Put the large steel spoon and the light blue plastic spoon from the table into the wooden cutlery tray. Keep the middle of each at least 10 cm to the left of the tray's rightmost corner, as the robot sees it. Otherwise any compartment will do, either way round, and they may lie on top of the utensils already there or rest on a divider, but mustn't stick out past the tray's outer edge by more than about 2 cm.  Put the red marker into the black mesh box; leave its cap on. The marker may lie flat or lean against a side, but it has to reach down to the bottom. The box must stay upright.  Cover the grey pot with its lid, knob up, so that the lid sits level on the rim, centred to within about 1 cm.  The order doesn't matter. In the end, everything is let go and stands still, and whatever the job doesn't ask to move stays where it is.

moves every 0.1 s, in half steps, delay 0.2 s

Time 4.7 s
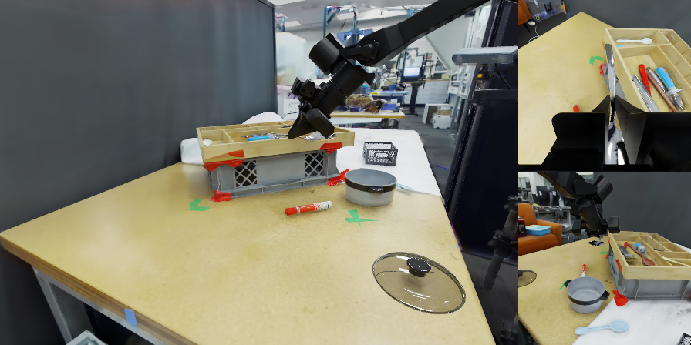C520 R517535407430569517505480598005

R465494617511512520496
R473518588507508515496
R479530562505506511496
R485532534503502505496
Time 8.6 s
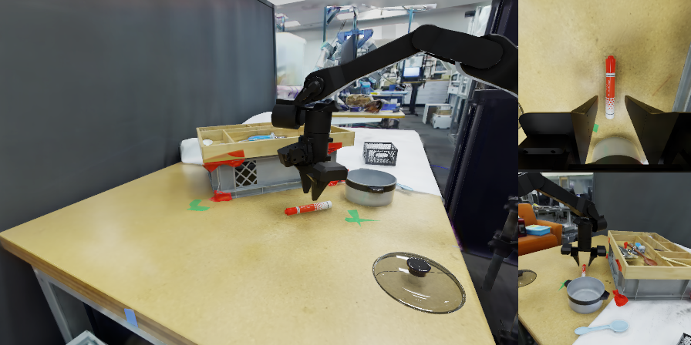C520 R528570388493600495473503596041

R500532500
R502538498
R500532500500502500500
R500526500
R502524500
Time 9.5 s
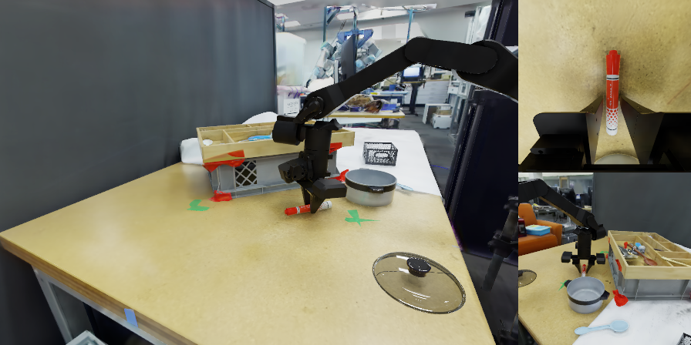C520 R528579388492600495473503596019

R500502498500500500488
R500500500500500500488
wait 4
R502478500
R505458503500502502490
R522424514501512506490
R535400521502522510490
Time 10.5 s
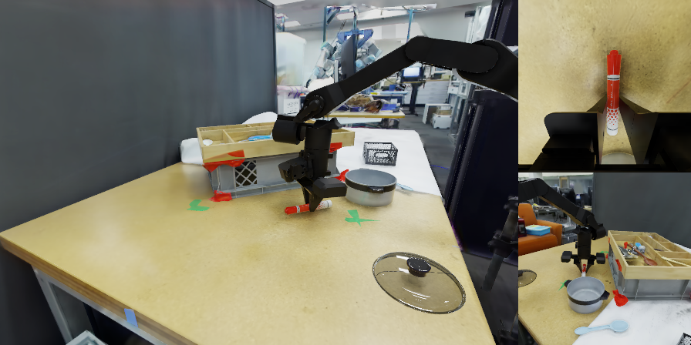C520 R529578387493600495474503596013

R556392539501536514490
R568394548502542516490
R578404566504550520490
R581412576507552521490
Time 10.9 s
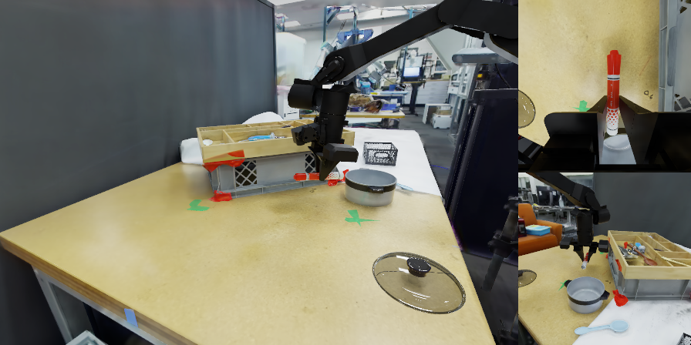C520 R537558393485599498491500600013

R584430584509556521490
R586438591509558521490
R588452599511558520490
R587458603513558520490
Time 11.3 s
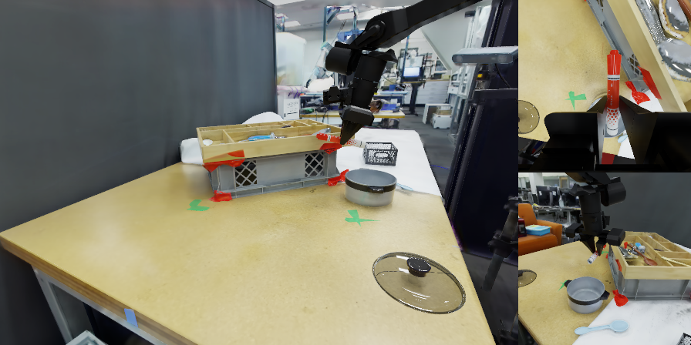C520 R554541409473596512529497596013

R586470608512558518490
R586478608514556517490
R587486612516556517490
R589496613516556517490
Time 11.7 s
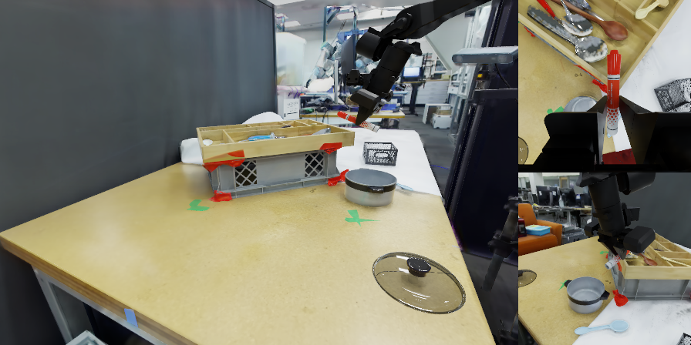C520 R572534430469590531565495576013

R589506613518556514490
R587516612517556513490
R586528610517554513490
R583536606517552513490
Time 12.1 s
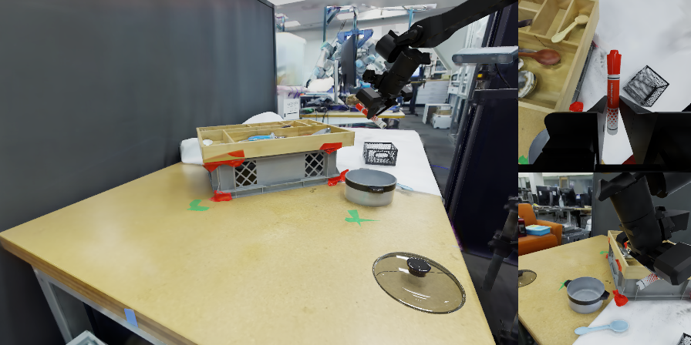C520 R591534452478582552589496545013

R579544595516544509490
R569550581516538507490
R545548555511524504490
R527546537505514503490
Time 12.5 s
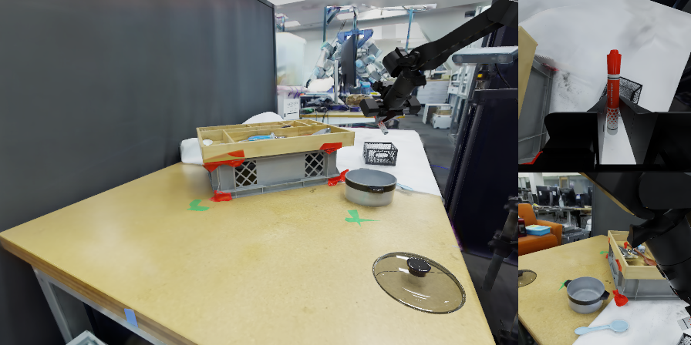C520 R607543471493574567599499512013

R510524516
R503506505
hold
hold
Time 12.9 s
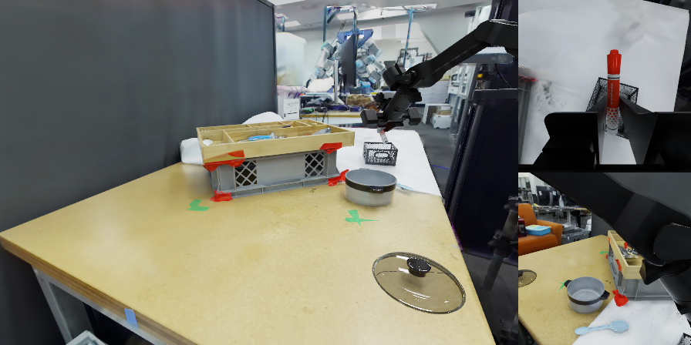C520 R612551477498572569600500503013

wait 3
R499520506
R497542513
R500558516
R501556514
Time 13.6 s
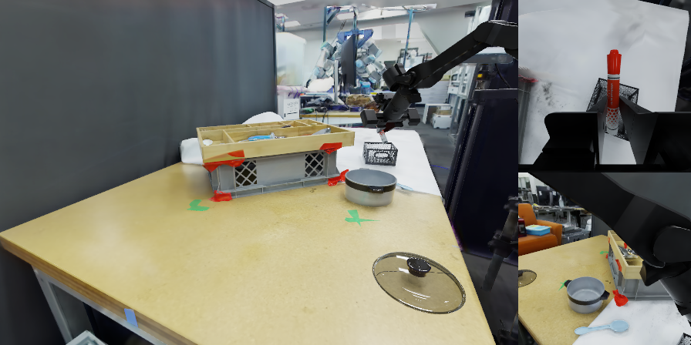C520 R612553478498572570600500503013

R501544512
R502534508
R501526506
R499522504
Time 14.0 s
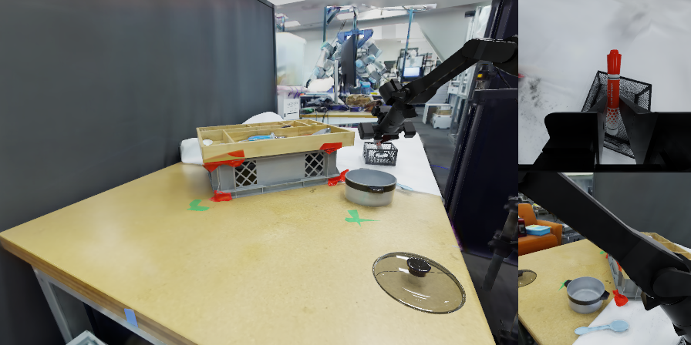C520 R612563480498572569600500503013

R500514502502500498522
R502506502500502498522
R500500500500500500520
hold
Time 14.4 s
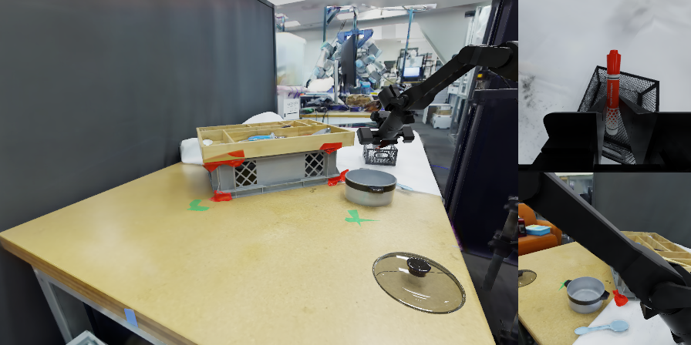C520 R612567481498572570600500503025

hold
hold
hold
hold
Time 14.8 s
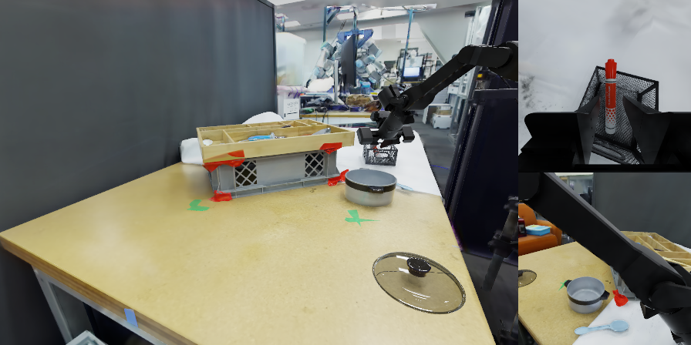C520 R612567481498572570600500502034

R499484486
R495468468496498501500
R489454435492492502500
R484450409486486503500
R478462386480480504500
R479470378477476505500
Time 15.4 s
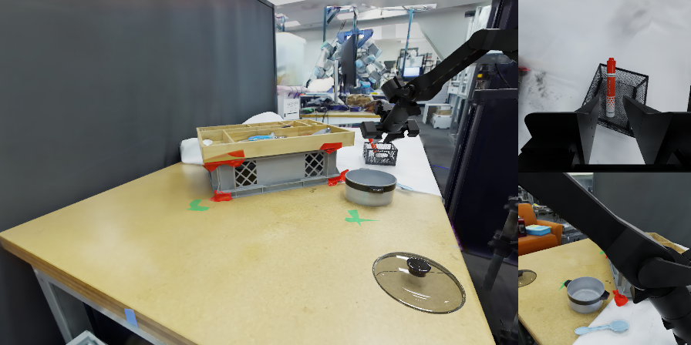C520 R611559472496574567600501505034

R473484373477474505500
R471494371475472506500
R470518374474472504500
R468532376476474503500
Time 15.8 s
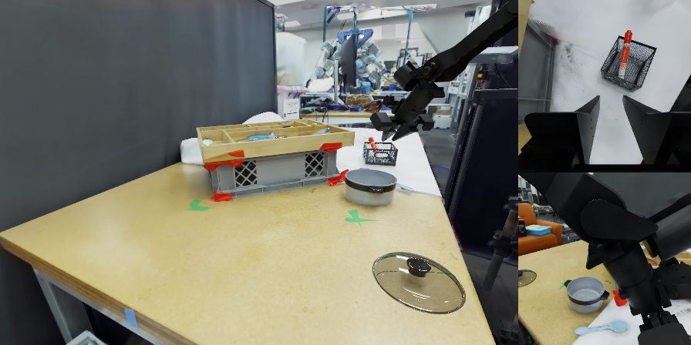C520 R606553448483583553598507521034

R470548396482480502500
R472558414486484501500
R478554448492492502500
R485546471
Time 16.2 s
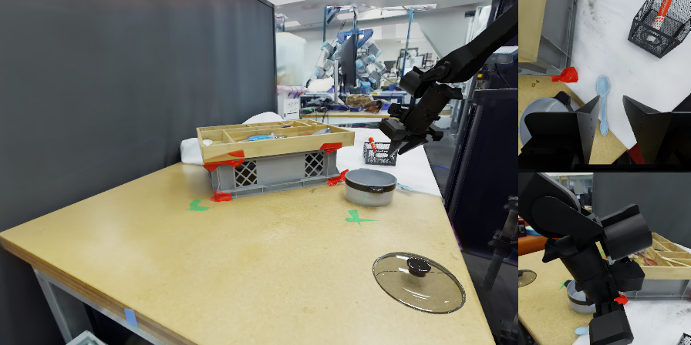C520 R600560426473589537593514535034

R493526489
R500510498
hold
hold
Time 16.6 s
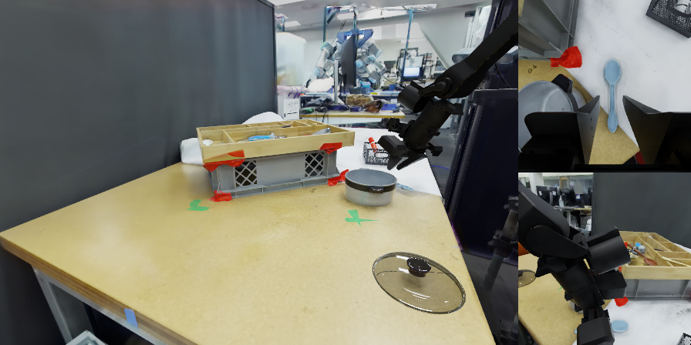C520 R597567420471590534592515537034

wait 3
R498518502
R497536507
R495540507
R495534507
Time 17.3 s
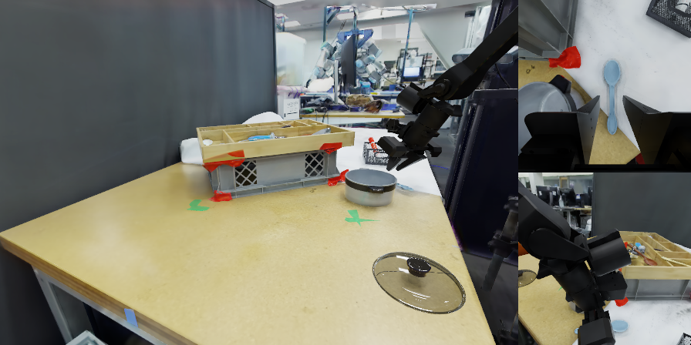C520 R597569421471590534592515537034

R495526505
R497524503
R498514502500498500466
R500506502500498500466
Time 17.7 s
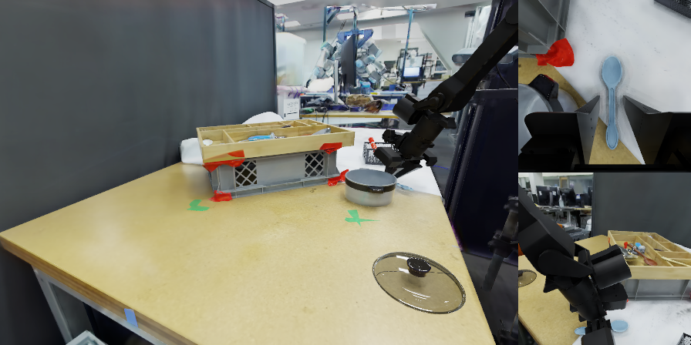C520 R596576422472590534592515537034

R502504498498500500481
R500502498498500500491
R499502496498500500491
R500502498500500500491
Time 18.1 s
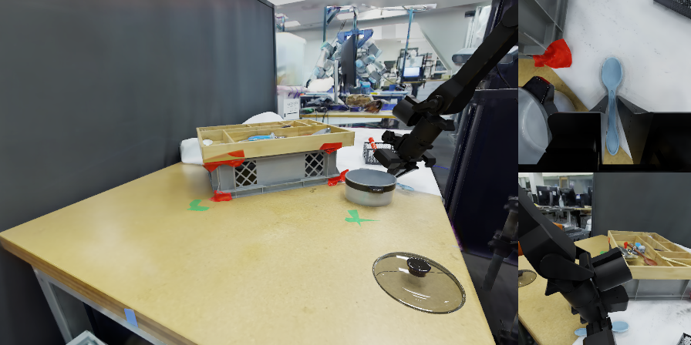C520 R596576423471589535592515537010

hold
hold
hold
R500482498
